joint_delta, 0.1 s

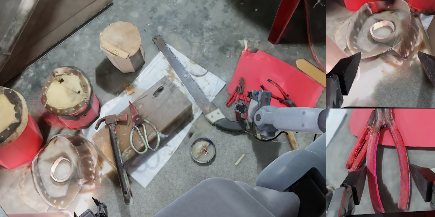R joints -56 24 -37 76 119 11 14, 310 -532 20, 45 -18 -88, -64 -75 -17, 58. L joints 87 -41 16 -118 -43 -5 -55, 309 212 197, 79 7 -60, 9 -100 0, 74. Camera 88 35 1452, 27 -19 -95, -57 -82 0

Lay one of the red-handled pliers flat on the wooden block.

R499490501514503501504459 L500500500500500500500501
